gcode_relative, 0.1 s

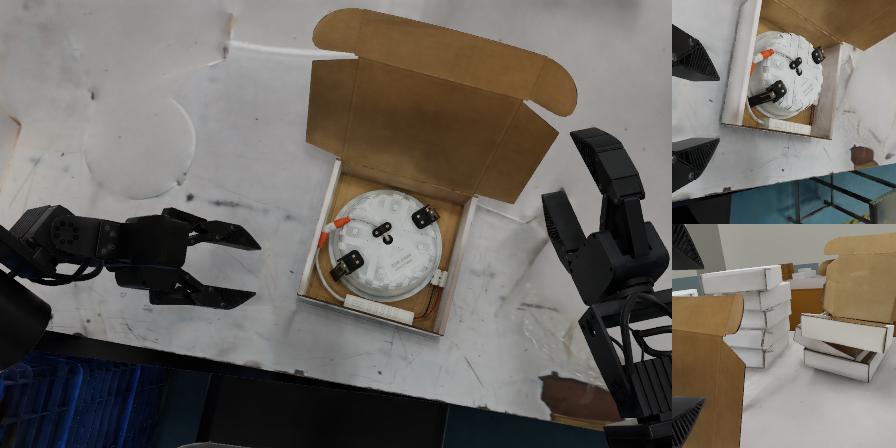R 414 -174 274, 84 41 -35, -35 -9 -93, 103. L 238 141 117, 9 -69 -72, -99 -11 -1, 52. Camera 176 14 921, 17 4 -98, 21 -98 0

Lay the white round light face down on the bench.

T2 G91 G1 X6.7 Y-10.4 Z-0.4 A-1.0 B-0.1 C2.9 S51.4
